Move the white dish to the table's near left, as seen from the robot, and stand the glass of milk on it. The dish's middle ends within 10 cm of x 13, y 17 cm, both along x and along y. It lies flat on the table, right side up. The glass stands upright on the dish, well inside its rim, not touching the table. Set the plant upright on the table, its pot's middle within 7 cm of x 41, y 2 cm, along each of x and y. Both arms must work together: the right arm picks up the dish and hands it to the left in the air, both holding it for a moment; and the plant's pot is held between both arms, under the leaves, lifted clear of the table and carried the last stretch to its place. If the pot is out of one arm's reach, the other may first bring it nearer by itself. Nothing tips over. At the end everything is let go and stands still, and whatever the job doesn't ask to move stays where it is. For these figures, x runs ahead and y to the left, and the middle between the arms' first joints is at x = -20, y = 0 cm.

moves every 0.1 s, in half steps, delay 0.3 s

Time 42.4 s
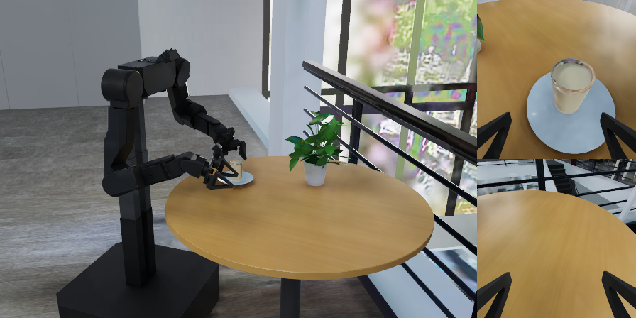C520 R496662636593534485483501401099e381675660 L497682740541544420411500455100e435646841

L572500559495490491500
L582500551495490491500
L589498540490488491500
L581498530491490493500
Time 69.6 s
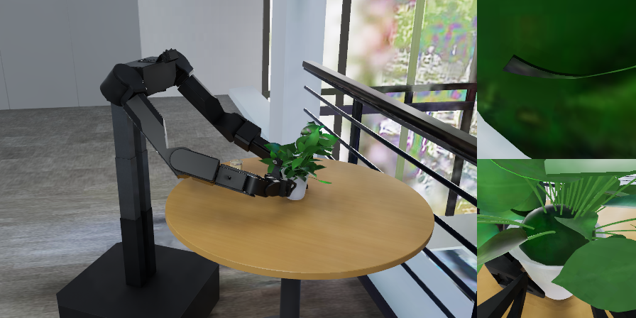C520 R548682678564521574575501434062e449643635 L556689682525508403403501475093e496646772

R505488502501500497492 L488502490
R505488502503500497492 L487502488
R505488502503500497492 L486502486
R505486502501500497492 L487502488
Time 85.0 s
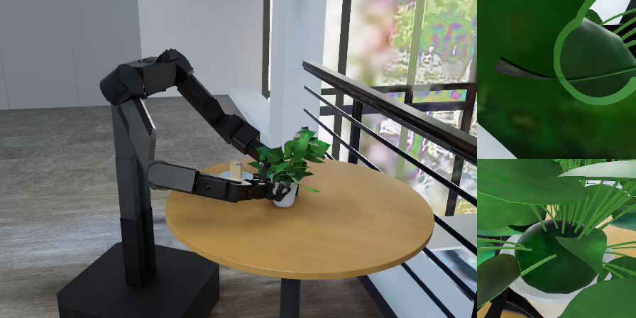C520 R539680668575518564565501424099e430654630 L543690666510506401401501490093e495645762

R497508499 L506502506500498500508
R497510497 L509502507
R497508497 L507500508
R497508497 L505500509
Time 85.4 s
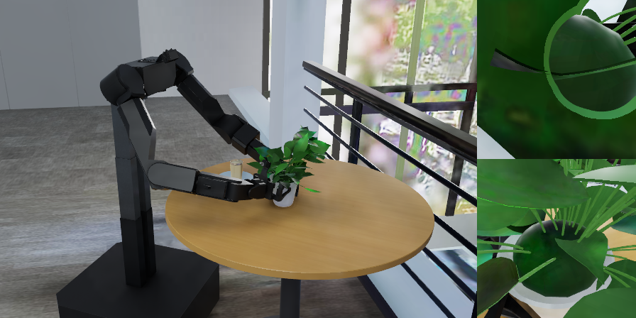C520 R539680668575519564565500424099e431654630 L542690666509507401400500491099e495645762

R497508497 L506500506
R497506497 L504498505
R497506497 L503500503
R497506497 L503498503
R499504496
R499502496
R499502498
hold
R490502491 L499500515
R481502483 L498500529
R468498469 L498498558
R453500458 L497500580
R464500464 L499496562
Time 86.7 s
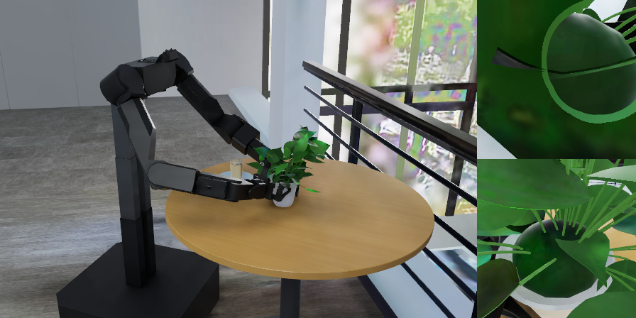C520 R539681668574519564565500424099e430654629 L542690667509507401400501491100e495646763

R463492462 L497488556
R458480462 L491482557
R455484457 L492482560
R451488448 L498492575
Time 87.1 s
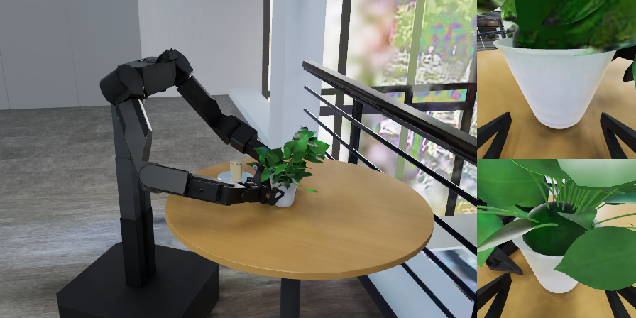C520 R532682662574521564566500425099e423654625 L542692679510509401401500490100e492650776

R451480454 L496482572
R452476456 L493474569
R466482465 L497480550
R473484474 L496484542
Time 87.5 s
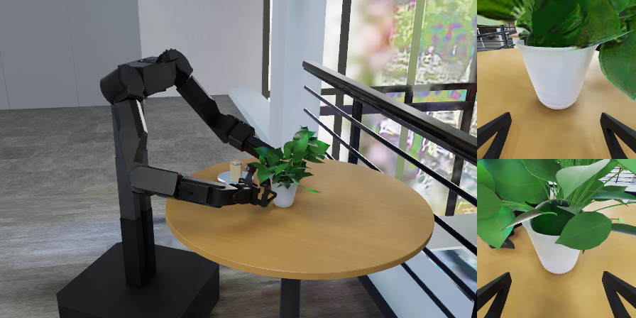C520 R524680655574521564566500425099e416654621 L541690691510508401401500490100e489651786

R474484480 L493482534
R472486476 L495484538
R476488475 L498490537
R482488481 L498490529
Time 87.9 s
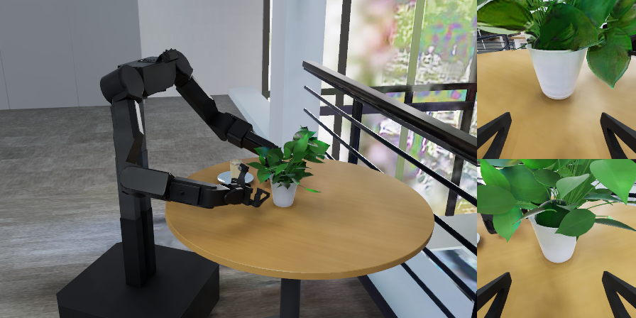C520 R518678650574520564566500425099e409652618 L540687700510507401400500490100e486651795

R486488484 L497490520
R486488484 L497490520
R486490484 L499490522
R484490485 L497492522
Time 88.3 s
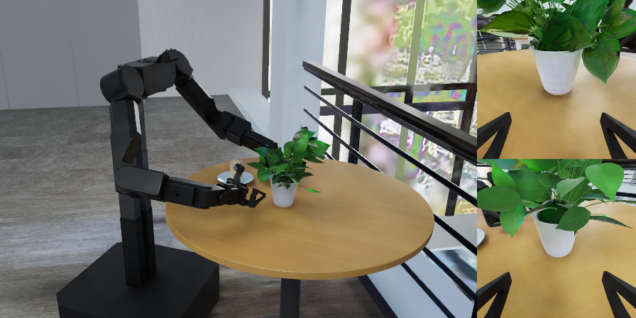C520 R514677647574521564566500425099e406652616 L539685705510507401400500490100e485651800

R484490486 L497494522
R490490489 L497494516
R495492491 L500494511
R495492493 L500494506
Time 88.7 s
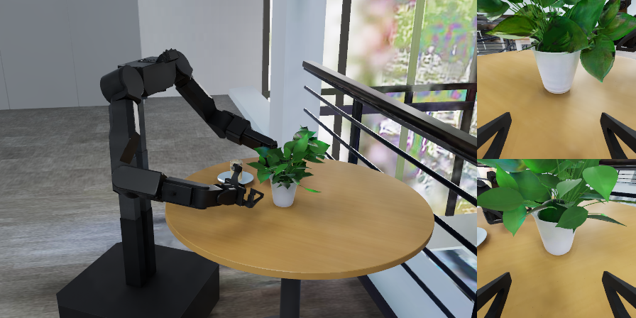C520 R512676645574521564566500425099e404651615 L539684708510507401400500490100e484651802

R495492493 L500496506
R495492493 L500496506
R495492493 L499496504
R496496495
hold
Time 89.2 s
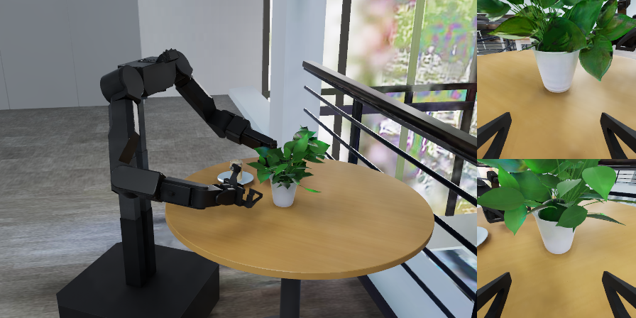C520 R511676644574520564566500424099e403651614 L539684709510507401400501490100e484650803

hold
hold
hold
hold
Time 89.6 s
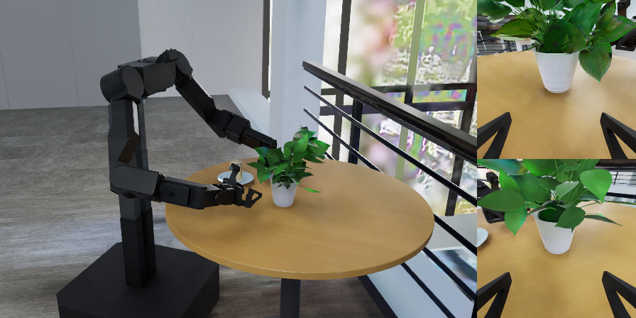C520 R511675644574520564565500424099e403651614 L539684709510507401400501490100e483650804

hold
hold
hold
hold
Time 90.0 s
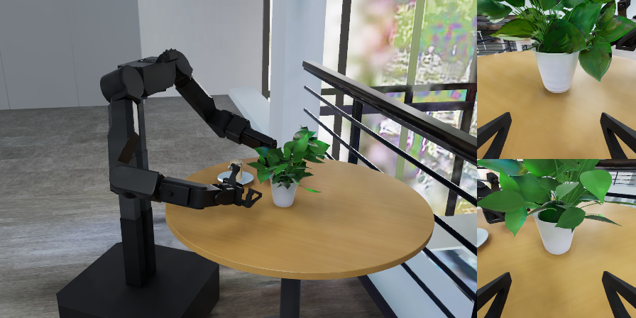C520 R511675644574520564565500424099e402651614 L539684709510507401400501490100e483650804

hold
hold
hold
hold
